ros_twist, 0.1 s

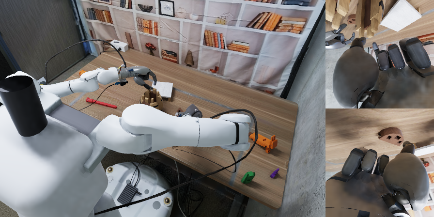R 531 -186 73, 30 39 -87, -79 61 0, 63, tips -69 -127 233, -67 -204 232, -28 -136 138, -7 -141 132, 7 -152 120. L 532 15 192, 10 -50 -86, 99 6 9, 22, tips -63 150 219, -63 182 219, -32 148 126, -15 158 120, 5 162 111. Camera -231 -439 965, 60 31 -73, 46 -89 0

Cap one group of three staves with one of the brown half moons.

right_twist: {linear: {x: 0.004, y: 0.001, z: -0.013}, angular: {x: 0.00, y: 0.00, z: 0.00}}
right_gripper: {position: 0.066}
right_thumb: {thumb_x: 0.000, thumb_y: 0.000, thumb_z: 0.000}
right_index: {index_x: 0.000, index_y: 0.000, index_z: 0.000}
right_middle: {middle_x: 0.000, middle_y: 0.000, middle_z: 0.000}
right_ring: {ring_x: 0.000, ring_y: 0.000, ring_z: 0.000}
right_little: {little_x: 0.000, little_y: 0.000, little_z: 0.000}
left_twist: {linear: {x: 0.000, y: 0.000, z: 0.000}, angular: {x: 0.00, y: 0.00, z: 0.00}}
left_gripper: {position: 0.025}
left_thumb: {thumb_x: 0.000, thumb_y: 0.000, thumb_z: 0.000}
left_index: {index_x: 0.000, index_y: 0.000, index_z: 0.000}
left_middle: {middle_x: 0.000, middle_y: 0.000, middle_z: 0.000}
left_ring: {ring_x: 0.000, ring_y: 0.000, ring_z: 0.000}
left_little: {little_x: 0.000, little_y: 0.000, little_z: 0.000}
